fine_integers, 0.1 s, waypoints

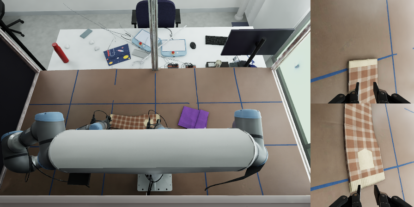R 343 -17 96, 48 12 -87, 87 -17 46, 35. L 382 373 93, 48 -8 -87, 86 -16 48, 35. Camera -163 -26 1544, 44 1 -90, -1 -100 -2
34268,-1674,9576,21343,18576,6651,3463,38198,37287,9334,20953,17399,4633,3525

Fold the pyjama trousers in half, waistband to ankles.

33473,-6340,14696,25024,14856,5306,4012,38635,32415,14912,24486,14095,3671,3984
